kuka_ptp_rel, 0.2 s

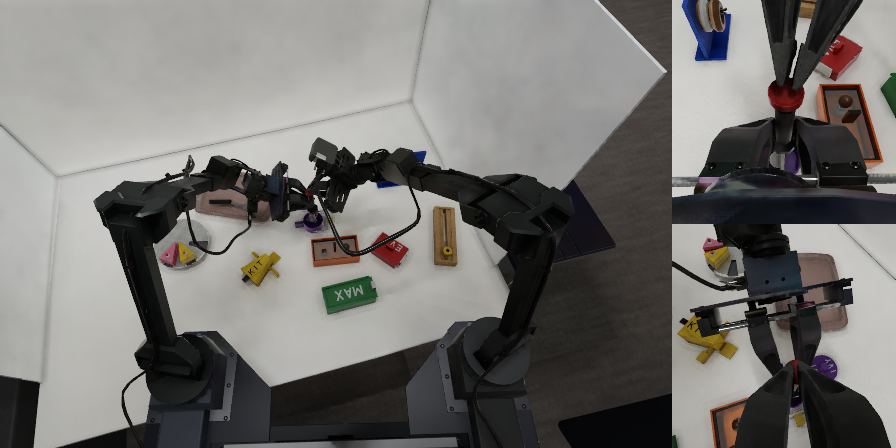R joints 28 18 21 72 35 -103, 382 39 183, 21 74 -64, 96 -26 1, 0. L joints -12 26 20 111 -56 123, 385 49 125, 0 -79 -62, -100 -2 3, 13. Camera -118 6 942, 47 -2 -88, -5 -100 -1

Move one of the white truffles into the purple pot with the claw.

R: PTP_REL {A1 -0.06, A2 0.76, A3 0.19, A4 1.30, A5 -0.24, A6 -1.60}
L: PTP_REL {A1 0.05, A2 0.23, A3 0.01, A4 -0.14, A5 0.05, A6 0.31}
L: GRIP(0.3)
